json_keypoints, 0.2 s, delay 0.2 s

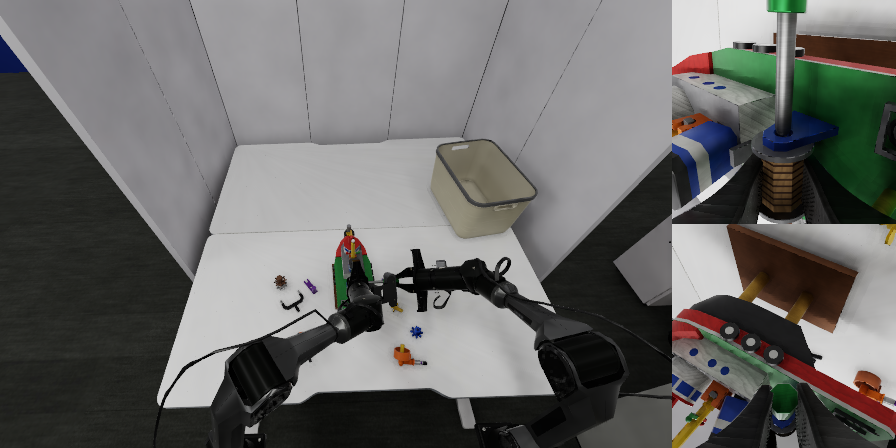R 378 -96 172, 34 70 -62, -87 -2 -50, 15. L 375 21 168, 70 7 -71, -71 -4 -70, 22. Camera -45 70 929, 65 0 -76, -3 -100 -3
{"right": {"points": [336.5, -180.6, 246.8, 392.7, -96.0, 180.6, 362.5, -96.7, 163.2]}, "left": {"points": [290.6, 12.7, 253.0, 359.8, 19.7, 153.0, 389.5, 21.5, 182.5]}}

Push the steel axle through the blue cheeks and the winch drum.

{"right": {"points": [339.7, -180.8, 243.1, 386.7, -93.5, 174.7, 369.1, -93.9, 165.0]}, "left": {"points": [290.6, 12.7, 253.0, 367.6, 20.2, 160.7, 381.7, 21.1, 174.8]}}
